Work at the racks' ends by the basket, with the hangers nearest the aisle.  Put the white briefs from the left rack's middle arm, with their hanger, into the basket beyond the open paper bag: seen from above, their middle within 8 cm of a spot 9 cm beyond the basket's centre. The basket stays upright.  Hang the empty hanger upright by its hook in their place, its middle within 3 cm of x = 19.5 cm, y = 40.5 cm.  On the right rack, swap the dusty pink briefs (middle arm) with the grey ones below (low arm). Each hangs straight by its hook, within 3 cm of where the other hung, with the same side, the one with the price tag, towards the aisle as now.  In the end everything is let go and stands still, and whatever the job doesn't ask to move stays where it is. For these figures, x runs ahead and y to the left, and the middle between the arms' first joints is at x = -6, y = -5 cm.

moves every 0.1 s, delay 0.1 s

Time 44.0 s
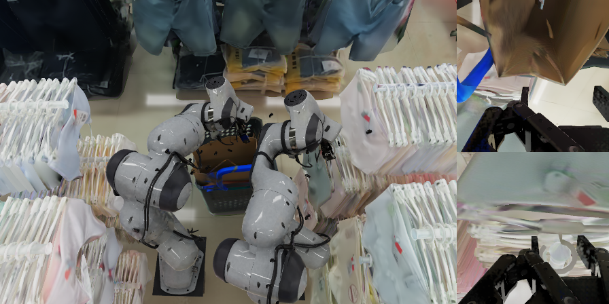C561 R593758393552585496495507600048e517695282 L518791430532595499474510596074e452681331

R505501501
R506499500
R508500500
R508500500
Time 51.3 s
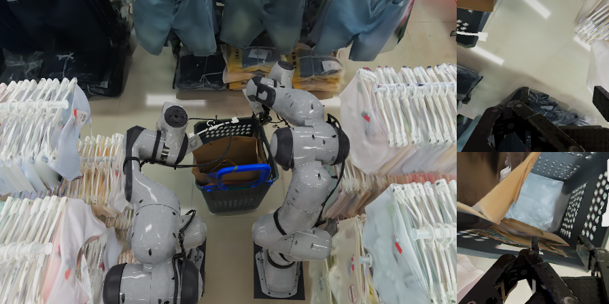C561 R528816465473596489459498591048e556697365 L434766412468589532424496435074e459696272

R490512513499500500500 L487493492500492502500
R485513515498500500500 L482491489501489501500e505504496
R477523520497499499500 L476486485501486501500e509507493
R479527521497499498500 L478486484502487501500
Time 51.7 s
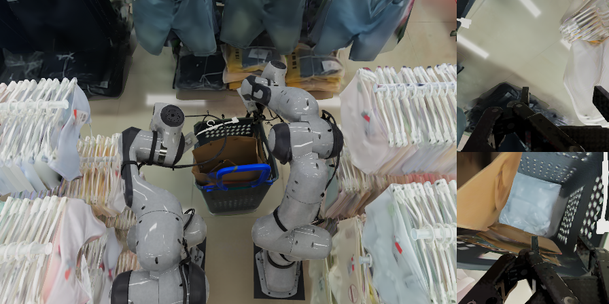C561 R521824471472595487459500591048e555704374 L428762407463588529434497425074e463698269

R481521519 L477488484501486501500
R481517518498499499500 L477488485501487501500
R480521518498499498500 L478487485501487502500
R480522518497499497500 L478488484502486502500
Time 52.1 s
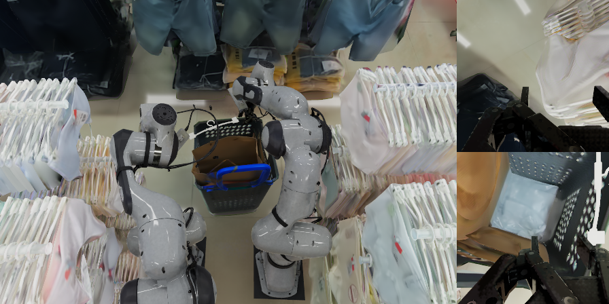C561 R512834479475595484458504590048e550717384 L418757400457588523452499412074e468701267

R481520517498499497500 L479490484501487502500
R480520516498500497500 L479489485501487501500
R479521517499500497500 L478489484501485501500
R481519515499499497500 L479490485501487501500
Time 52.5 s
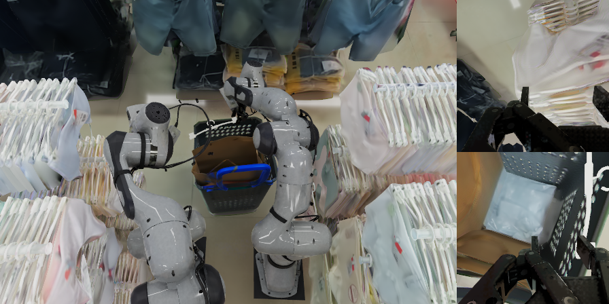C561 R505842485478596482457507590048e545728390 L411754394453587517467501405074e473703267

R481518514499500497500 L479492486501487501500
R484516511499500497500 L480493487501488501500
R485516510499500497500 L481493488501489501500
R488512508 L487494492501492501500
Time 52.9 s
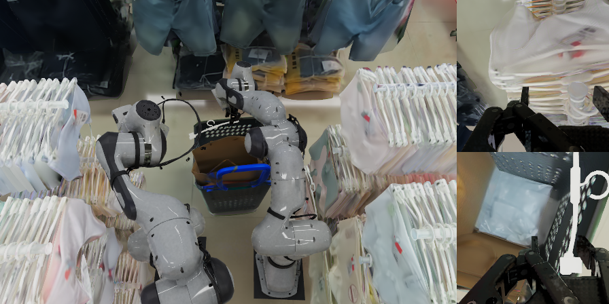C561 R496851490482596481458510590048e539742395 L402750388450586510486503401074e478703270

R491507507500500498500 L488496493500493501500
R493505505 L488497494500493501500
R492507503500499498500 L488498495500493501500
R493507502 L491498496500495501500
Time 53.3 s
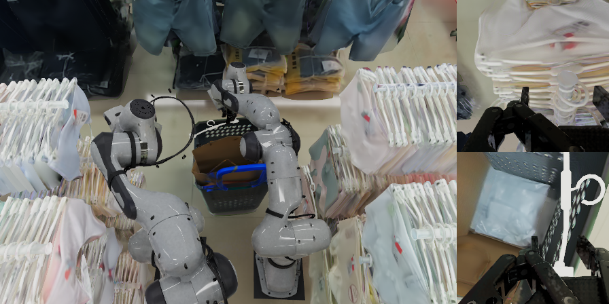C561 R492854492484597481458511590048e535750396 L397750385449586506496504400074e480702272

R495505502 L492498496500496501500
R496503502500500499500 L492498496500496501500
R496504503 L492498496500495500500
R494505502500500498500 L492498497500495500500
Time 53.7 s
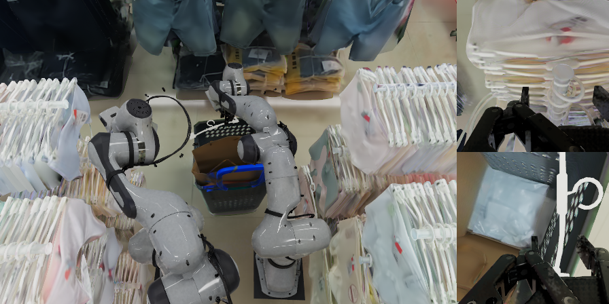C561 R491856493485597481458511590048e533754396 L395750384449586504501505400074e481701273

R496504501 L494498498500497501500
L497498499
hold
hold
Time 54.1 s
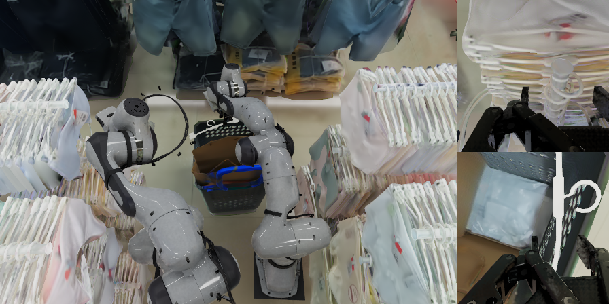C561 R490857494486597481458511590048e532757396 L394749383449586503503505400074e481701274

hold
hold
hold
hold
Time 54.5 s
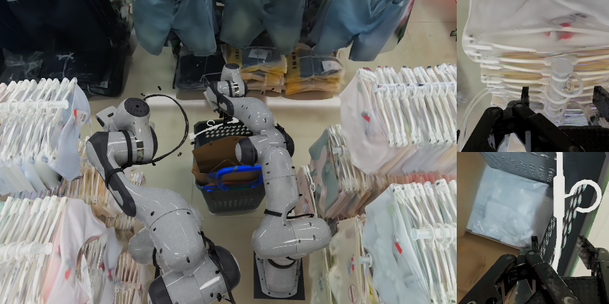C561 R490857493486597481458512590048e532757396 L394749383448586503503505400074e481701274

hold
R500503500 L498502500
R499505499 L497505500
R498508499 L497506500
R497508500 L496506501
R497508501 L496506501
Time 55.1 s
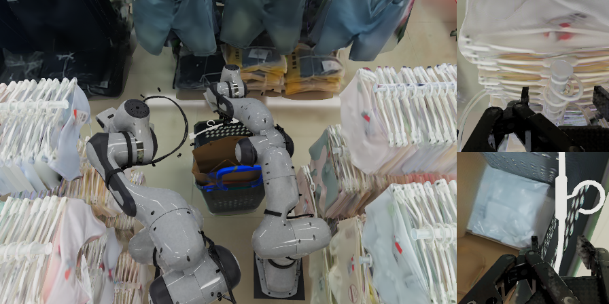C561 R489859493486597481458512590048e531758396 L393751383448585502504504400074e482701274

R498507500 L496506501
R498507500 L496506501
R498507500 L496505501
R497508500 L496506501500500500492
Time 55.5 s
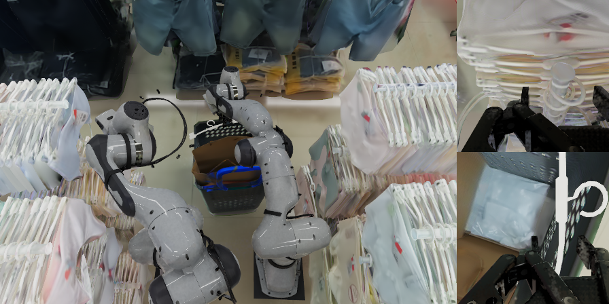C561 R489862492486597481458512590048e531761396 L391753383448585502504504400074e481700275

R497508500500499500500 L496506502500500500492
R498507500 L496506501500500500493
R498507500 L496506501
R498507500 L496506501
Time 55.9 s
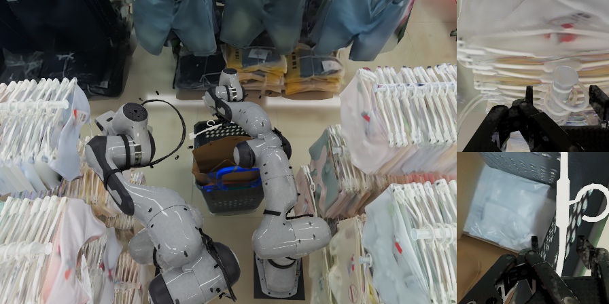C561 R488865492487597480457512589048e530764395 L390756383448585502504504400066e481700276

R498507499 L496506501
R498507499 L495506501
R499506500 L496505501
R499506501501500500460 L497504501501500500460
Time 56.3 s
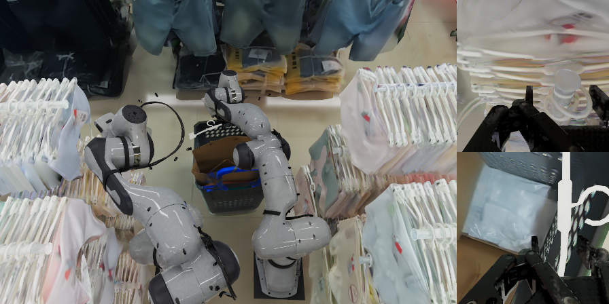C561 R487867491487597480457512589048e530766395 L389758383448585502504504400066e481699276

R499504501501500500460 L498503501501500500460
R499502500500500500460 L498502501500500500460
R500501500500500500465 L499500501500500500463
R500501500500500500474 L499501500500500499471
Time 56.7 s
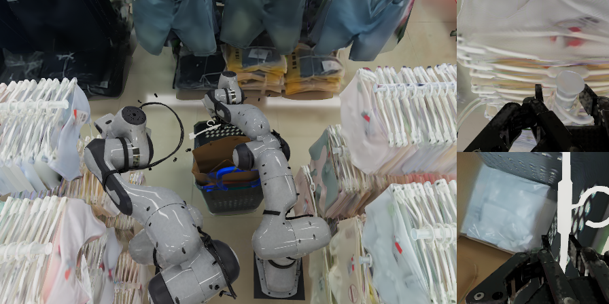C561 R487868492487597480457512589024e529766395 L388758383448585502504505400047e481699277

R500501500500500500476 L500500500500500499471
R500498500500500500476 L500498500500500499471
R500496500500500500476 L501495500
R500495500 L501494500
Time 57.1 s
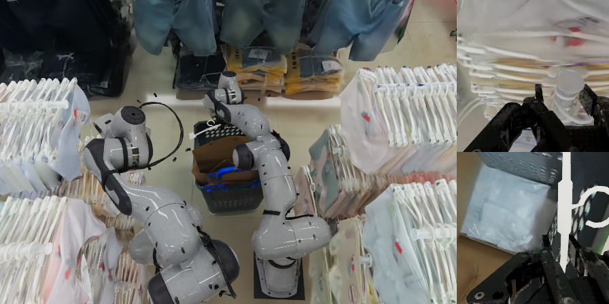C561 R487868492487597480456512589024e529766395 L388758383448585502504505400047e481699277

R500494500 L503494501
R500494500 L505496501
R500494499 L508497500
R500494499 L509498500
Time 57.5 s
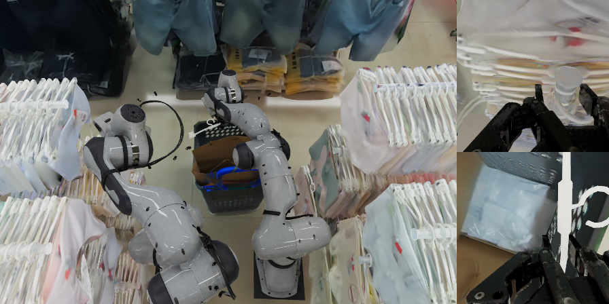C561 R486865492487597481456512589024e529764395 L390756383448586502504505400047e481699276

R501495499 L509499500
R500495500 L508500500
R500494500 L508500500
R499494500 L509499500e496503493
